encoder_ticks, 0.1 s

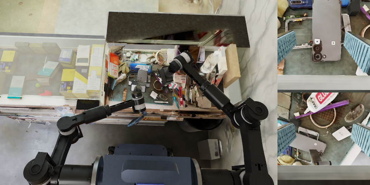R joints -5 87 -43 84 77 115, 558 -111 133, 15 7 -99, -95 -27 -17, 84. L joints 23 94 -62 -38 68 -71, 578 30 71, 53 -4 -85, -9 -100 0, 75. Camera 79 39 1330, 32 0 -95, 3 -100 1
1992,3039,1553,3006,2921,3353,84,2315,3114,1347,1619,2817,1240,75

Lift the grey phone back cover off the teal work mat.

1992,3039,1553,3006,2921,3353,84,2324,3120,1352,1630,2816,1236,78
